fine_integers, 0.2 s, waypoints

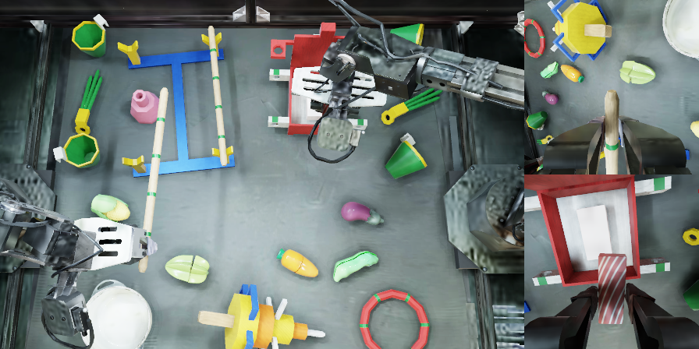R 186 -147 110, -1 1 -100, -16 -99 -1, 26. L -76 147 206, -3 -48 -88, 5 88 -48, 9. Camera -151 -21 908, 26 0 -97, 0 -100 0
18552,-14696,10956,-31220,2446,111,2561,-7618,14677,20573,-834,-30292,7691,902

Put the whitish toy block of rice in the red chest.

20493,-14366,10224,-31356,1929,164,0,-7618,14673,20580,-804,-30278,7718,0
